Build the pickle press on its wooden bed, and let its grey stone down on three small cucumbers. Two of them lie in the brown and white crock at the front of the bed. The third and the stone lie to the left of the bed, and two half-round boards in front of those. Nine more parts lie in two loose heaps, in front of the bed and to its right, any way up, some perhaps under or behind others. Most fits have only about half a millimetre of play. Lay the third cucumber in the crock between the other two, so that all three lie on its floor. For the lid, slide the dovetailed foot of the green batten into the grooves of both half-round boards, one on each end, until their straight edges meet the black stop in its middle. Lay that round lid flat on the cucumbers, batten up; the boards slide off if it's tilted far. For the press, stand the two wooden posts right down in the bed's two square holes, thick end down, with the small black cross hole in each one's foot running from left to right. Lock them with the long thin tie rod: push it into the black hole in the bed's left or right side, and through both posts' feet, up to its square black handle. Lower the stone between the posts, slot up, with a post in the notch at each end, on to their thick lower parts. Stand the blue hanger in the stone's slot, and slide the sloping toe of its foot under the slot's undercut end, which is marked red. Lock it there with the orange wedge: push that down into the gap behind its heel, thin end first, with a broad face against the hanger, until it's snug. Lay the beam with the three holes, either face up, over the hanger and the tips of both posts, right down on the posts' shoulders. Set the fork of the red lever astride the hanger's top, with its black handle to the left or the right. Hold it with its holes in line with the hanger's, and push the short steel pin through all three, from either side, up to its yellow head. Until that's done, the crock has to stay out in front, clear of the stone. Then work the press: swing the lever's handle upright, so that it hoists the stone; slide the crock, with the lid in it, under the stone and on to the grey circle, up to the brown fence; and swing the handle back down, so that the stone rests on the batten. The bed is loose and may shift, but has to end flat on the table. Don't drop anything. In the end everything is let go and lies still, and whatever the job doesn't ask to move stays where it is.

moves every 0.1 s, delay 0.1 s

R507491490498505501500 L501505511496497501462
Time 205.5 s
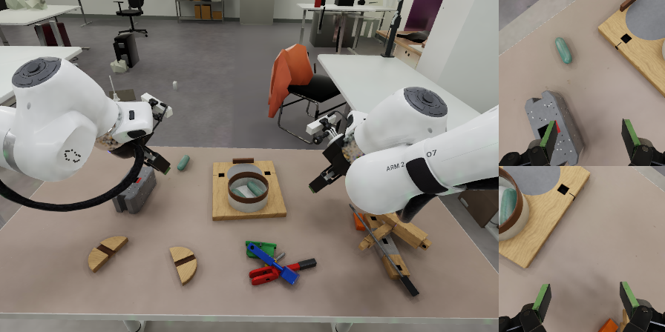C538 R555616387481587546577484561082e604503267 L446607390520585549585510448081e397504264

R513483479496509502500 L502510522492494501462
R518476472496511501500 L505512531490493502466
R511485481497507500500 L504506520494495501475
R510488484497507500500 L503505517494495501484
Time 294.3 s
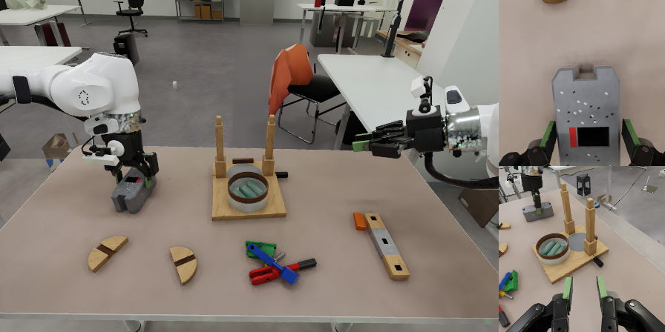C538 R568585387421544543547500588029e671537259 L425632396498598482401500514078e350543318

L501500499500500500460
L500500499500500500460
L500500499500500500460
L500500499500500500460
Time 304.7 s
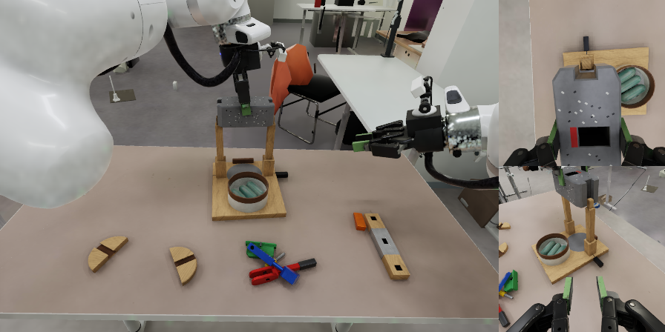C538 R568585387421544543547500588029e671537259 L503581417517599500508499400070e443529309

L501506500
L501506500
L500506500
L500506500
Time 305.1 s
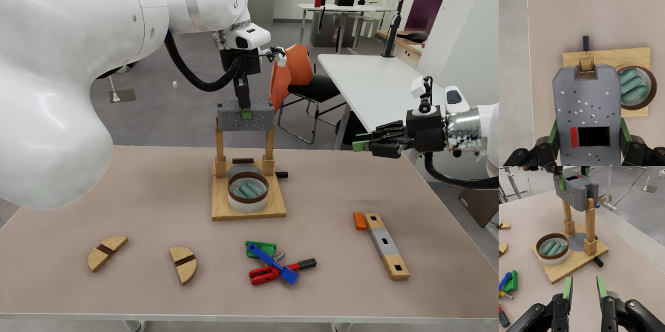C538 R568585387421544543547500588029e671537259 L503584417517599500508499400070e444529308

L500506500
L500505500
L501503500
hold
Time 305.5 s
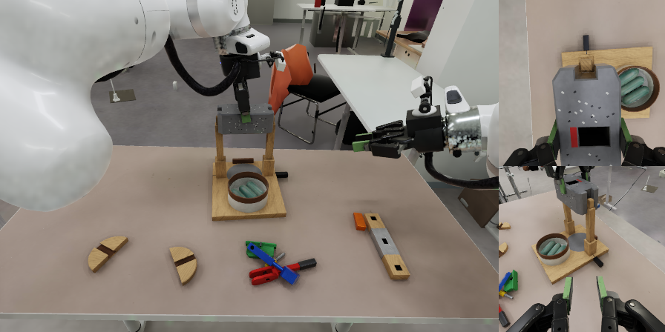C538 R568585387421544543547500588029e671537259 L503586417517599500508499400070e444529308

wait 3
L500510500
L500521500
L500529500
L500528499
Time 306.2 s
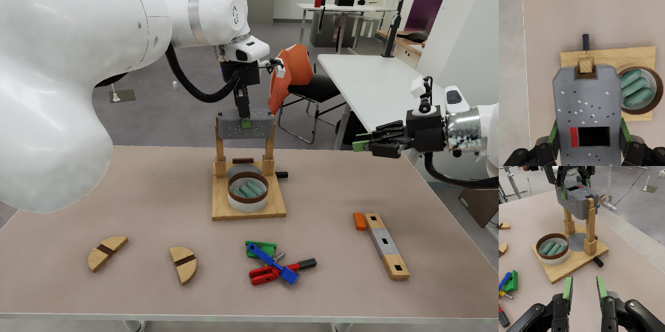C538 R568585387421544543547500588029e671537259 L503591417517599500508498400070e444529307

L500525499
L500525500
L500515500
L500514500
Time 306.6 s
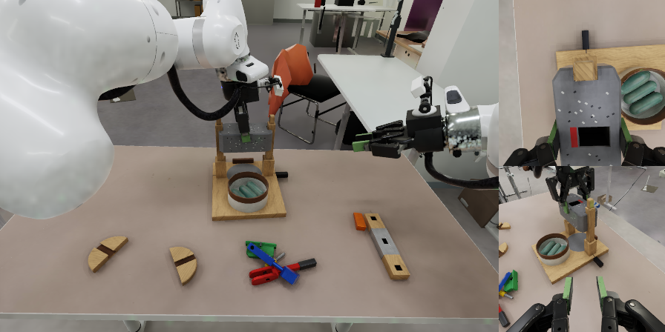C538 R568585387421544543547500588029e671537259 L504603417517599500508499400070e445529307

L500513500
L500516500
L500515500
L500510500
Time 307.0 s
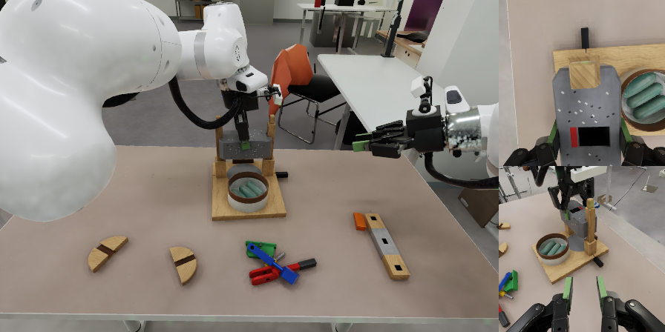C538 R568585387421544543547500588029e671537259 L504608417517599500508499400070e446530307

L500508500
L500506500
L500507500
L500507500
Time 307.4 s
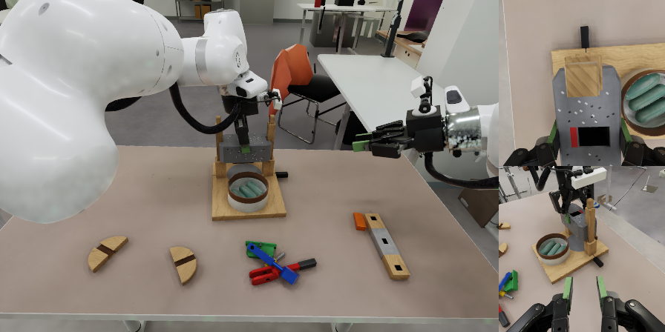C538 R568585387421544543547500588029e671537259 L503610417517599500508499400070e446530307

L500508500
L500507501
L500504500
L500504500
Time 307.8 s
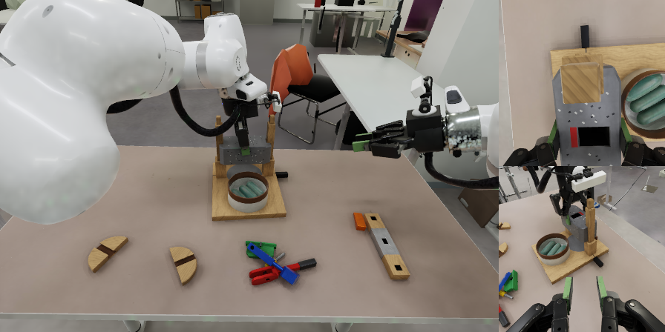C538 R568585387421544543547500588029e671537259 L504611417517599500508499400070e447530307

L500504500
L500504500
L500504500
L500504500
L500504500
L500504500
L500502500
L500500500
L500500500500500500514
L500500500500500500512
L500500500500500500512
L499501500500500500507
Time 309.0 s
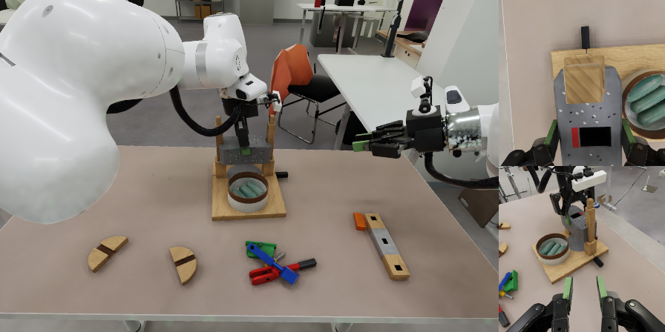C538 R568585387421544543547500588029e671537259 L504611417517598500508499400078e447530307

L499501499
hold
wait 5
L498490500
L497479500
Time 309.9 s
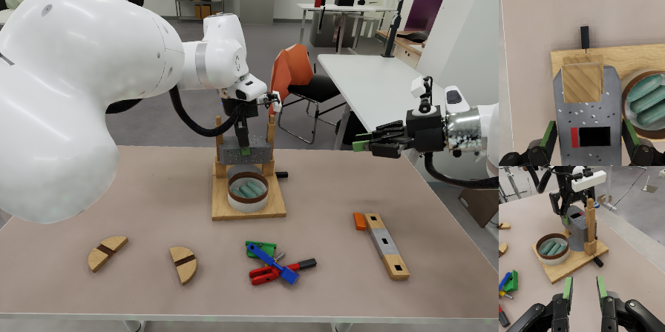C538 R568585387421544543547500588029e671537259 L504611417517598500508499400081e446530307

L496468499
L495466499
L497481500
L499496500
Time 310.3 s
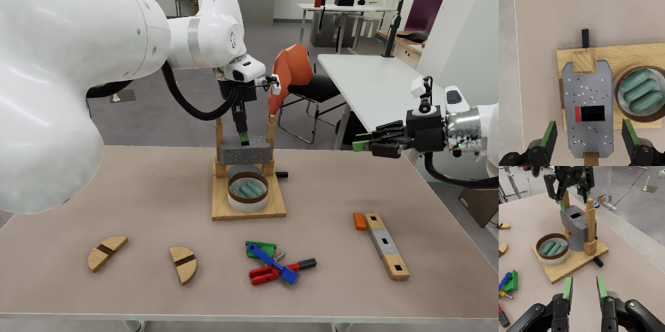C538 R568585387421544543547500588029e671537259 L502599417518598501508499400081e443527306

L501505501
L502502501
hold
hold
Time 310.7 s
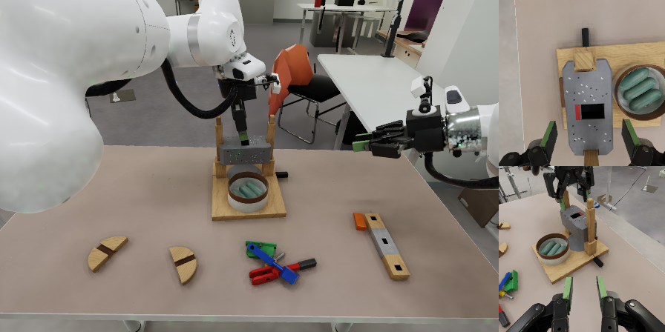C538 R568585387421544543547500588029e670536259 L502599417517599501508499400081e442526306

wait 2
R491506494498503494500 L492489496501498496500
R483512487497506487500 L483477492502497493500
R484512488497506488500 L483479490502498493500
R486510489497506489500 L484482489502498494500
R487508488497506489500 L486483491503497493500
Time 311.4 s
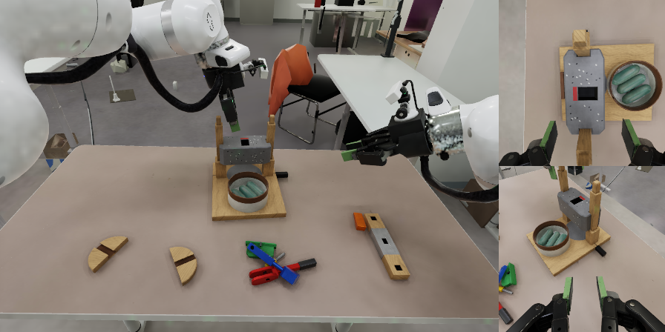C538 R562589383431557546553496585029e658523257 L496590414527596504512500401081e433518300

R487510488497505489500 L486484491503497494500
R486511489497506488500 L481482489502497494500
R485509488496506488500 L482483490503497493500
R487510489497505489500 L486486491503498493500
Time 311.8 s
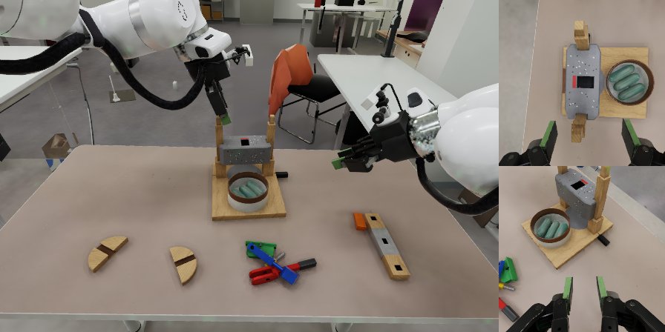C538 R556593378444569546557492581029e645515255 L490583411535593508517502401081e423512295

R487510491497506489500 L479491488503497492500
R486508488497507488500 L477495486504495490500
R487508489497506489500 L481497487503496491500
R486508491498506489500 L477497486503497490500
